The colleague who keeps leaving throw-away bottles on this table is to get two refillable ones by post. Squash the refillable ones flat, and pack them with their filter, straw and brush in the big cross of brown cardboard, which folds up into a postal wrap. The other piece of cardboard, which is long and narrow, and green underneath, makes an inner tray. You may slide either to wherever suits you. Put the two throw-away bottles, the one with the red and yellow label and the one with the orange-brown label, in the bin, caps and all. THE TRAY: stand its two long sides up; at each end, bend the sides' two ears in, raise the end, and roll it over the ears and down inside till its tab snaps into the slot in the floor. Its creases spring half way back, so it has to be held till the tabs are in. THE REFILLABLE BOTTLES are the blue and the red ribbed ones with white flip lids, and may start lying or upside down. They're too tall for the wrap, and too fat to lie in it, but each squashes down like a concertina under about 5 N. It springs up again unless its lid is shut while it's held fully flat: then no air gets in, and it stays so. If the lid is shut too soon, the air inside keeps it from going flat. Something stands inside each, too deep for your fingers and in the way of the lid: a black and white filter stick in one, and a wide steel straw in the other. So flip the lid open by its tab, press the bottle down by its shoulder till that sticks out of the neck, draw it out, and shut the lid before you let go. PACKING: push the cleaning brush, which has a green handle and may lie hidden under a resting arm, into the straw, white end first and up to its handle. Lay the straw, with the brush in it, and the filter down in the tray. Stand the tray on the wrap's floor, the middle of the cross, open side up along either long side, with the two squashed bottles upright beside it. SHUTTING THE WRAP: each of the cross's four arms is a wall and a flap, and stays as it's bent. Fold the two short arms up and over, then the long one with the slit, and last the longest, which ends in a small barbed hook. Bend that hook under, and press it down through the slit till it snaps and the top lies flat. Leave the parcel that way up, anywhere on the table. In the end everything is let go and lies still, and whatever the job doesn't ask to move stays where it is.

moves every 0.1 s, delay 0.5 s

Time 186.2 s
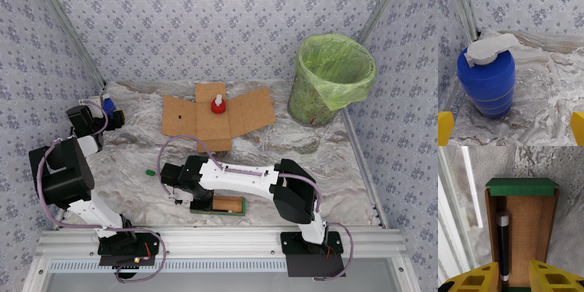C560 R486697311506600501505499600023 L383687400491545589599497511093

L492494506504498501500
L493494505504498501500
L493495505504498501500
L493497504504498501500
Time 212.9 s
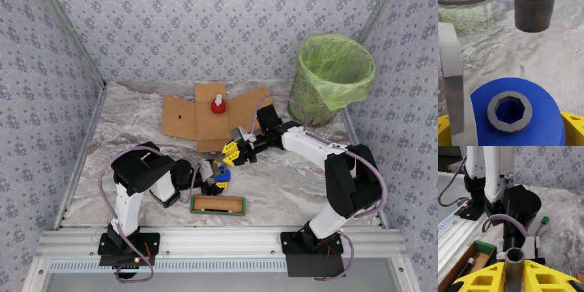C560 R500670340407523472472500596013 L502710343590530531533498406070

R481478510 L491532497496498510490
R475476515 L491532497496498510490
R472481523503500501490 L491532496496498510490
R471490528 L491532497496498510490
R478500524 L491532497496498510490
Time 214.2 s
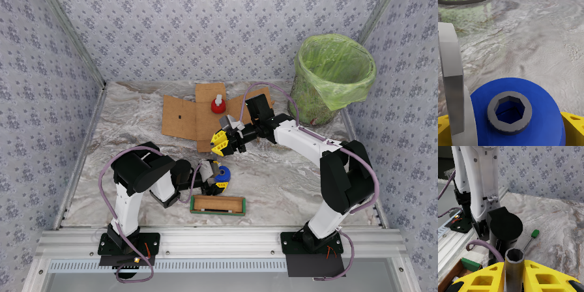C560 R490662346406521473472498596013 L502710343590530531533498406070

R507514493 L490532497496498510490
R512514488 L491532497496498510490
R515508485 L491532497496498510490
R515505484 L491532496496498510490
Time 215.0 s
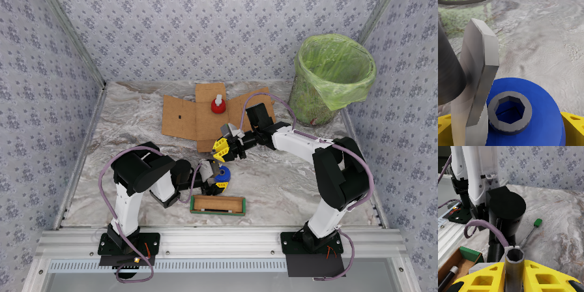C560 R493673344406523473473500596013 L502710343590530531533498406070

R505510494 L491532497496498510490
R504507495 L491532496496498510490
R503507496 L491532497496498510490
R503507497 L491532497496498510490
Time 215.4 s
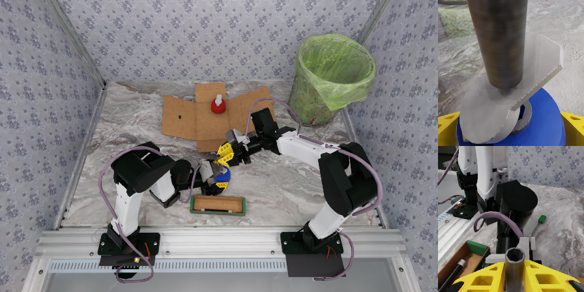C560 R496674341406523474473499596013 L502710343590530531533498406070

R503509497 L491532497496498510490
R503508498501498502490 L490532497496498510490
R502506499501498502490 L491532497496498510490
R501505500 L491532497496498510490
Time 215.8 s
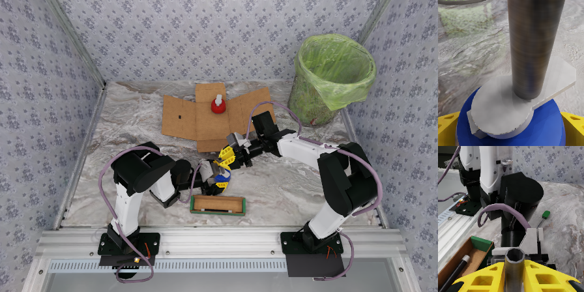C560 R497677339407524473473501596013 L502710343590530531533498406070

R501505500 L491532496496498510490
R501505500 L490532497496498510490
R501505500 L490532497496498510490
R501505499 L491532497496498510490
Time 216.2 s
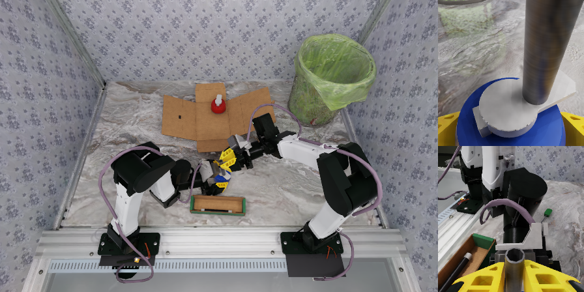C560 R498678339407524473472500596013 L502710343590530531533498406070

R501505499 L491532496496498510490
R500505499 L491532496496498510490
R500505499 L491532497496498510490
R499505500 L490532497496498510490
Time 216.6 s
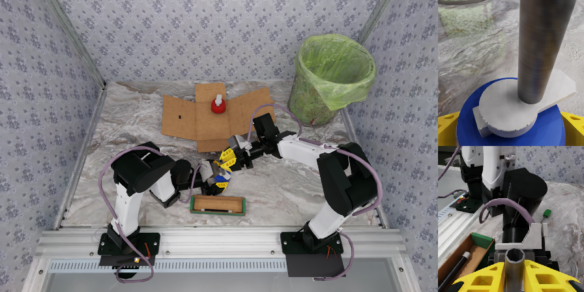C560 R498678339407524473472498596013 L502710343590530531533498406070

R499505500 L491532497496498510490
R499504501 L491532497496498510490
R500504502 L491532496496498510490
R500504502 L491532497496498510490
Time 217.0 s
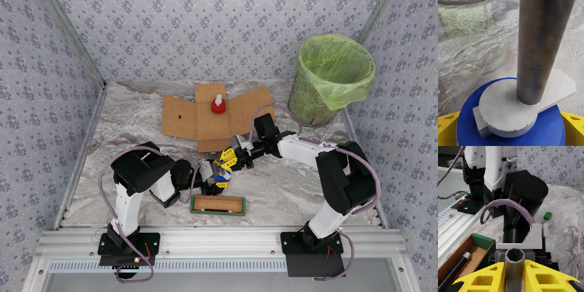C560 R498678339406521472471497596013 L502710343590530531533498406070

R500504502 L490532497496498510490
R502489502 L491532497496498510490
R505474503 L491532497496498510490
R505471503 L491532496496498510490
R518462507 L491518497496498510490
R531457509504501502490 L491504497496498510490
R528463506505500503490 L492500497496498510490
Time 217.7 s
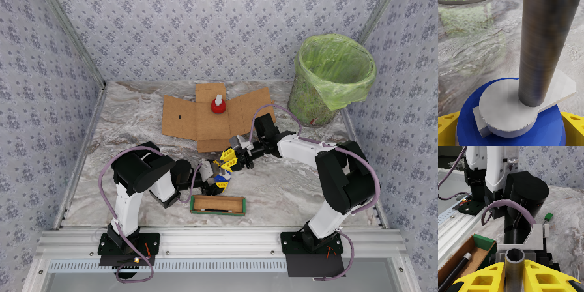C560 R498678338407521471470498595013 L502710343590530531533498406070

R517476497502498503490 L492500497496498509490
R506489488499497502490 L494499499500498506490
R500490489499497503490 L495496500502499504490
R499487493501498504490 L497493501503499503490
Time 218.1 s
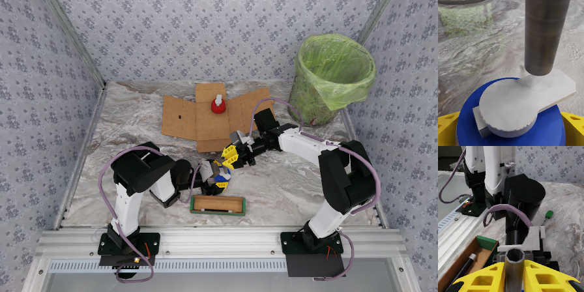C560 R502672342407524473472501596013 L502710343590531531533497406070

R498487495502498504490 L498490502504499502490
R498487496502498504490 L498488503505499501490
R498487498502499504490 L500486504506499500490
R498488499502500504490 L501486505507499499490
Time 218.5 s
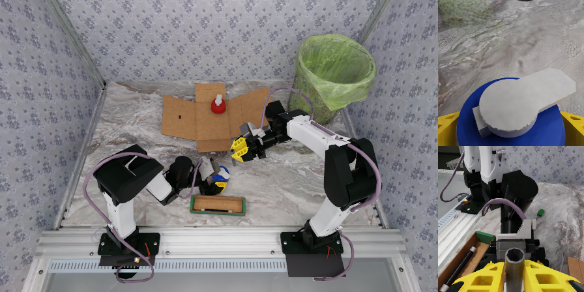C560 R507669343407525474473501596013 L500709341587539529535493406070

R499492500 L501487506508499499490
R499494500 L502487507509499498490
R500495500 L502487507509499498490
R500497500 L502487507509499498490
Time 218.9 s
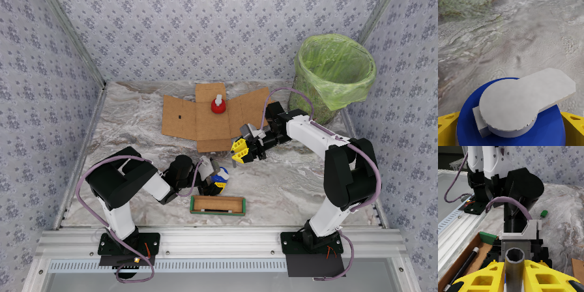C560 R507668342407524472471500596013 L499709340586543528535491407070

L502486507509499498490
R500502500 L502487507509499498490
R500504500 L503487505508500497490
R501504499 L504488503506501497490
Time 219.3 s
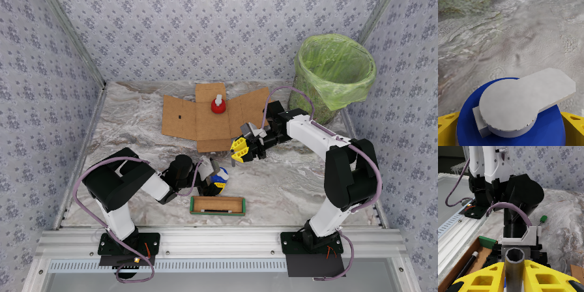C560 R506666342406522472471499596013 L499709340585544528535490407070

R501504499 L504489502505501496490
R501503498 L504489502504501496490
R501503499 L503491502503501497490
R501502499 L502494501
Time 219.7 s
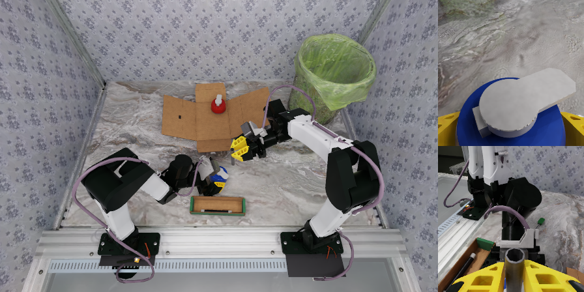C560 R506665342406522473472497596013 L499708341584544530537494407070

L502496501
L501498500
hold
hold
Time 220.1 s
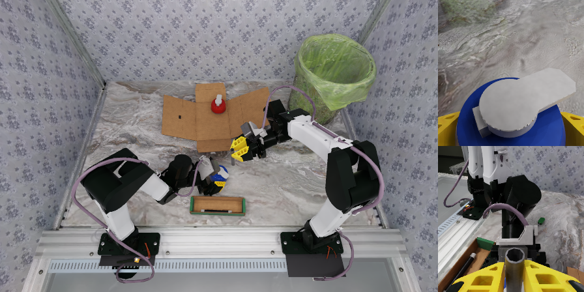C560 R506665342406522473472498596013 L499707342585542531536497407070

hold
R498504500499504499490 L487496503499499502490
R496507499499508499490 L473492506499498504490
R493507500500511499490 L460490506498497506490
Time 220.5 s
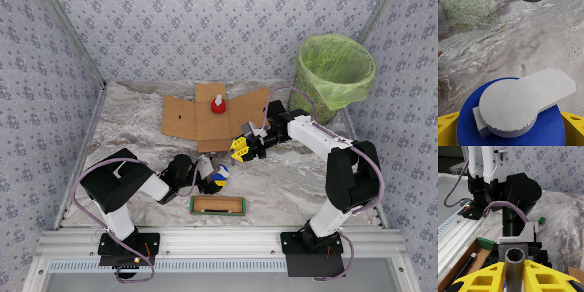C560 R506665342406522473472498596013 L499706342586540532536497407070

R491499508504510500490 L465501503496497508490
R490498518506512500490 L464511494491498510490
R490500522506514499490 L461517488488499511490
R490503520505516498490 L454515486487498511490
R490499519505514499490 L463513489489498509490
R489495520506516500490 L469509493488497508490
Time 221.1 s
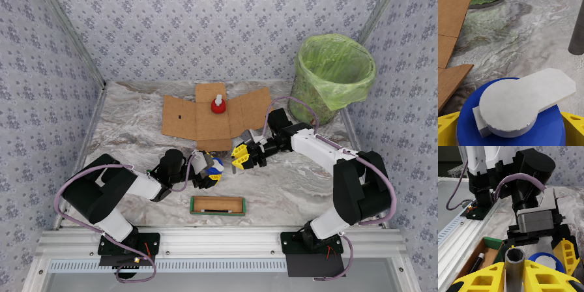C560 R506669336405521477477504597013 L491696348584536540541504409070

R489495521507518501490 L471507496485495507490
R489495519507519501490 L471501500485494506490
R488494520507520502490 L485492515488493503490
R488492522508521502490 L503489524491494501490
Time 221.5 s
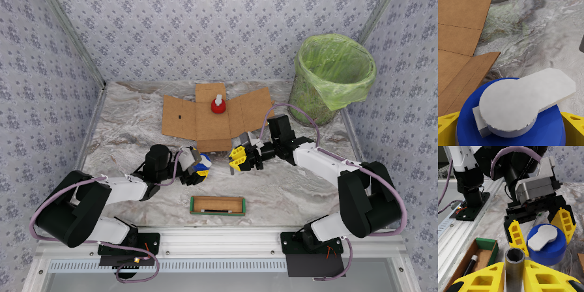C560 R505672338404523486487506599013 L479692349580540544546506411070

R488492521508521503490 L513490529491493500490
R491490522509518503490 L510501523490493500490
R492489521509519504490 L513506525489492500490
R491490521510520504490 L516507529490491499490
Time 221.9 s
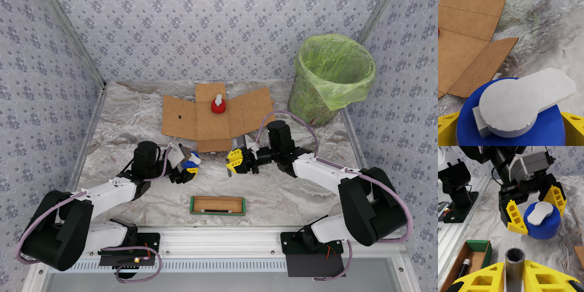C560 R502675338403526496498507600013 L471690351575546547552503415070

R490492517510521504490 L523502537492490498490
R492488518510518504490 L517499532494491498490
R496483522510516505490 L519497535497490497490
R499478524510513506490 L521498538497490497490
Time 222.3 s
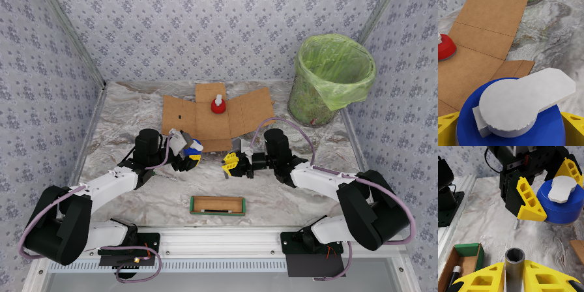C560 R500678338404528507510507599013 L475684358575544549554502416070

R499478521509510506490 L528499542497490497490
R499480517509508506490 L521501535497491497490
R499480516508508505490 L520503536498491498490
R499482514508507505490 L520507539498490498490
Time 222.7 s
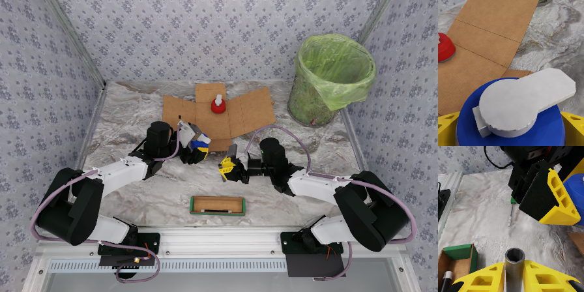C560 R497682338406530517519506598013 L482684365573545551558497419070

R499484510507505504490 L525510545497490499490
R499488507505502503490 L519510536497491499490
R499492503504501502490 L514514537497491501490
R499495501 L510520540497490503490
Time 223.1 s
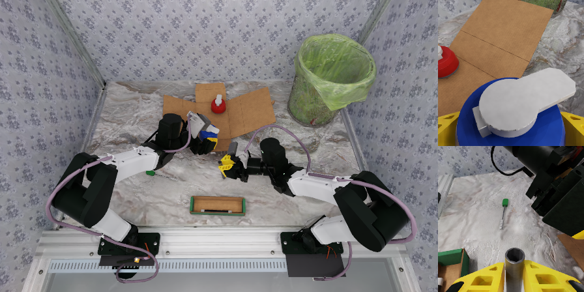C560 R497680340407528522524504597013 L490683374572544554562494422070

R499497500 L510525545496490505490
L507526536495491506490
L501529529494493507490
L497531524493494508490
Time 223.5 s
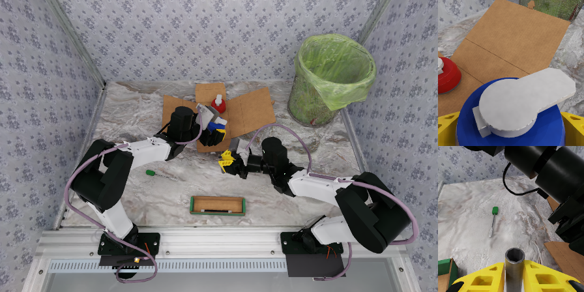C560 R497677343407525528528500596013 L497684383570544557565493425070

L495534522492494509490
L493536520492494509490
L492536516492495509490
L491533515493495509490
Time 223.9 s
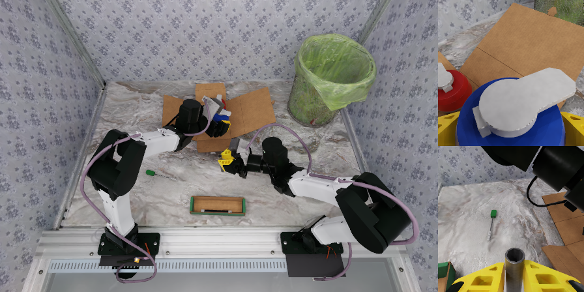C560 R497676343407523528529498596013 L500686394566544561569495428070

L490531515493495508490
L490529515494495508490
L490529515494495507490
L490530515493495508490
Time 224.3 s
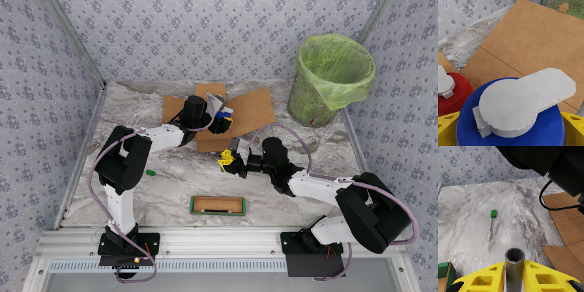C560 R497676343407523528529498596013 L502689398564547561570496429070

L490529513493495507490
L490527510494496507490
L490526507494496506490
L491525507494496506490
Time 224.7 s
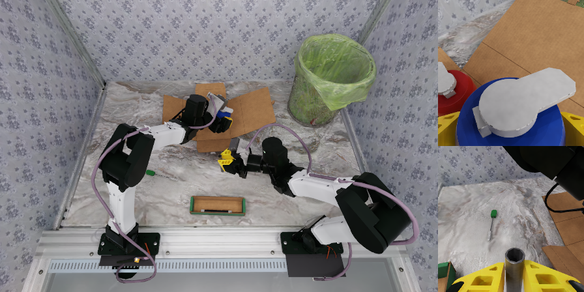C560 R497676343407523528529498596013 L502691401562549561571497430070

L491525507494496505490
L491524507495496505490
L492522505495496505490
L493516502496497504490
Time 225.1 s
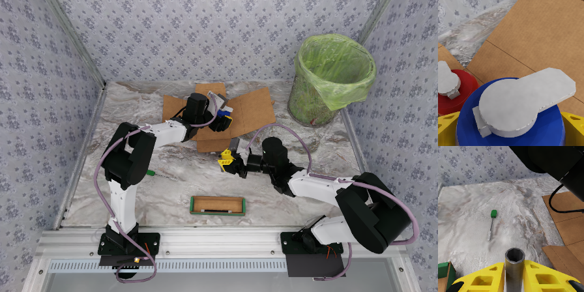C560 R497676343407523528529498596013 L501692402561551561571498430070

L497506501
hold
L502496501
L502497501
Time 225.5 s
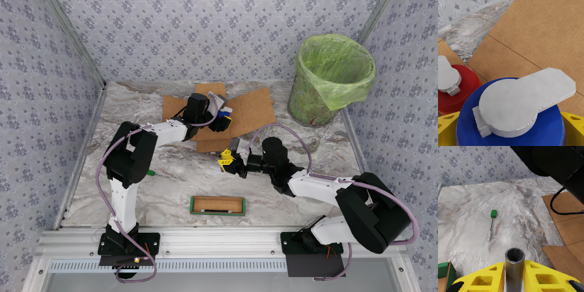C560 R497676343407523528529498596013 L500696403558555560573498432070

L501498500
L501498500
L501498500
L501498500
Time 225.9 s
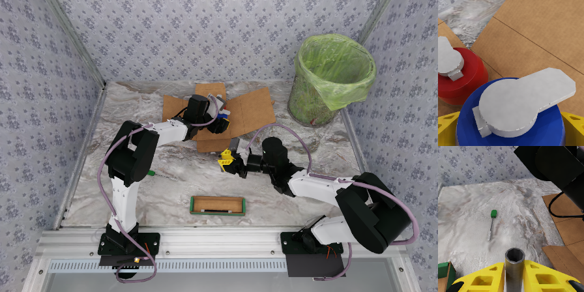C560 R497676343407523528529498596013 L499698404556557560574498433070

hold
hold
L501498500
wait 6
L501507502
L501513504
L501516504
L501519503
L500518503
L500514503
L500514502
L499512501
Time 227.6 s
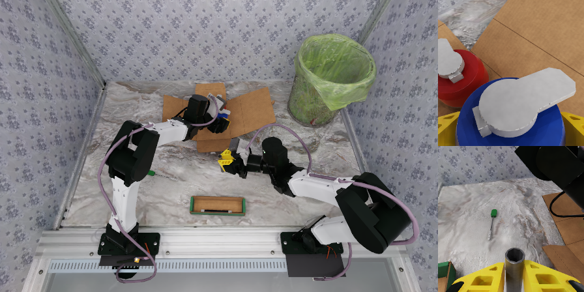C560 R497676343407524528529499596013 L499700404556557560574498433070

L499514500
L499516499
L498519499
L498518498
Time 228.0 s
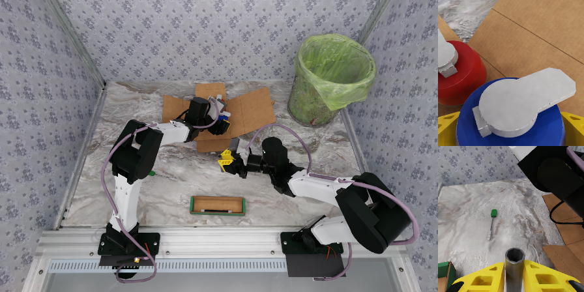C560 R497676343407524528529499596013 L499703405556557560574498433070

L497515497
L497513497499500500514
L497511497
L497512496
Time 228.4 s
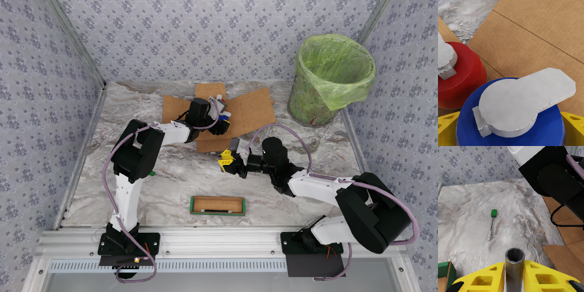C560 R497676343407524528529499596013 L500704406556556561574499433070

L495517494496500501490
L495519492495500502490
L495519492495500502494
L495517494495500502500
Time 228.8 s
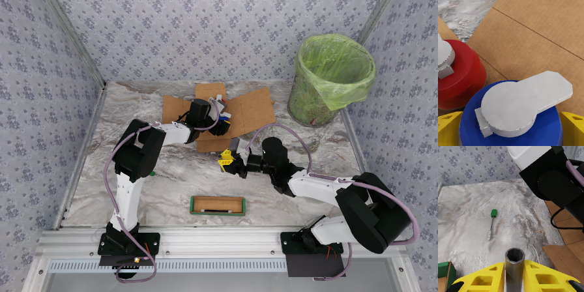C560 R497676343407524528529499596013 L500704407557554562574499433083

L497513496497500501500
L498508497
L500504498498501501512
L501500499499501500512
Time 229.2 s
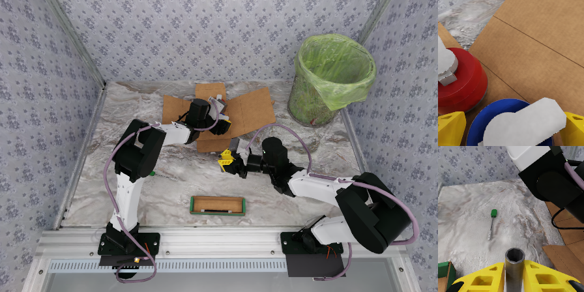C560 R497676343407524528529499596013 L500705406557554562574499433073

L502499500500501500507
hold
hold
hold
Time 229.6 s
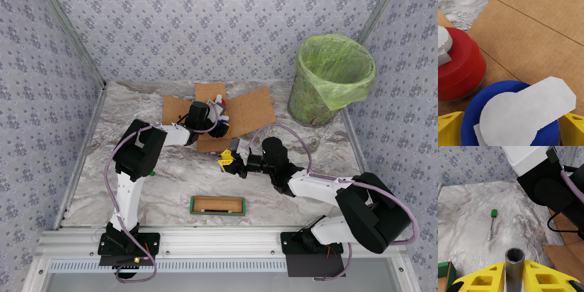C560 R497676343407524528529499596013 L499708405556556561574499433078

hold
hold
hold
hold
hold
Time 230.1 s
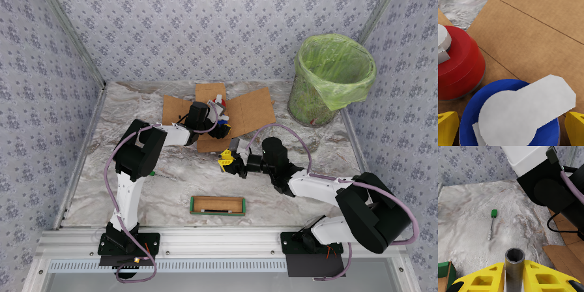C560 R497676343407524528529499596013 L499708405556556561574498433085

hold
hold
hold
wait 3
L494479494
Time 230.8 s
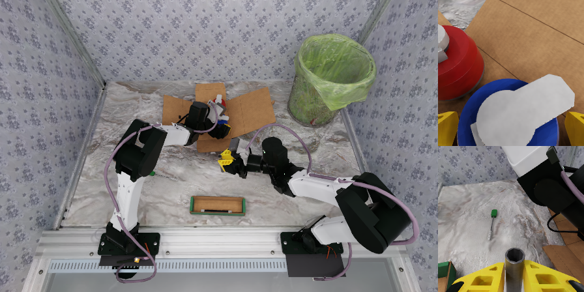C560 R497676343407524528529499596013 L499708405556556561574499433085

L488458487
L482443481499498499500
L477427477500496498500
L475438476498490497500
L473463474492485497500
L470491472486479498493
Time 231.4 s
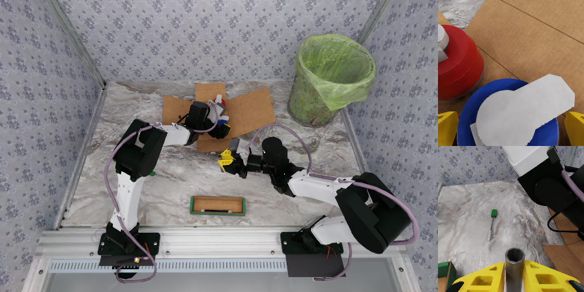C560 R497676343407524528529499596013 L498709404556559559574498433085

L467505471483476499493
L465504471484473498493
L465495472486472497500
L467489472489472496495
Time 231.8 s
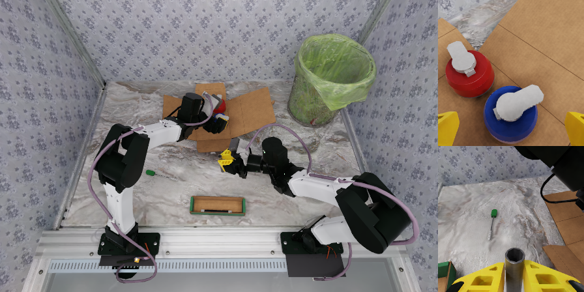C560 R497676343407524528529499596013 L494689399556556562576496435085

L467489472490472496500
L465493470489471497495
L464496470488471497500
L464498469488471497495
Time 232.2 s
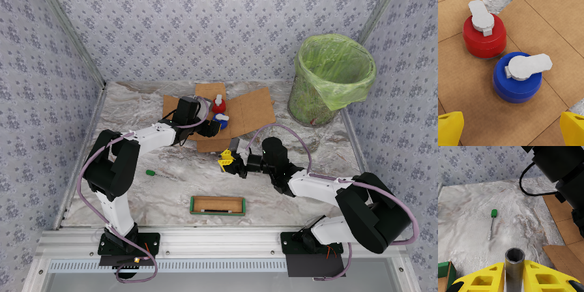C560 R497676343407524528529499596013 L485694391542568560588485455075

L463499468488471497500
L463500467488472497495
L463500467488472498500
L463501467487472498495
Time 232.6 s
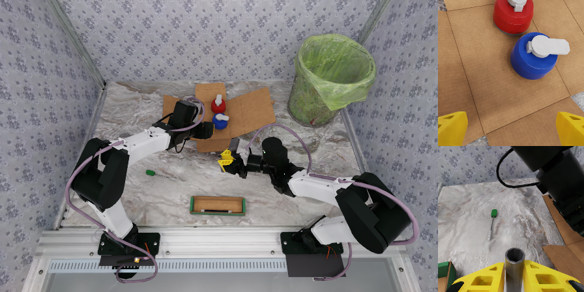C560 R497676343407524528529499596013 L477692384531573561595478478069

L462502467487472498500
L461503466487472498495
L460503465487472499500
L457504467486471500495
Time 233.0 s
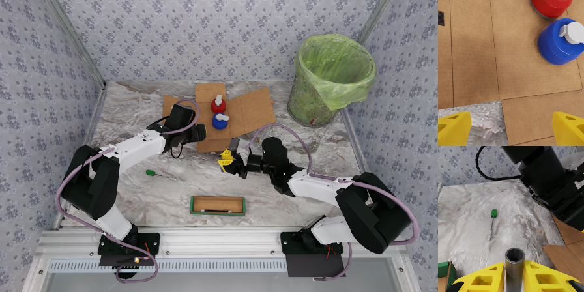C560 R497676343407524528529499596013 L470693377520580556596473504063

L456504468486471500500
L456505468486472500495
L458503467487472500500
L460502467487473500495
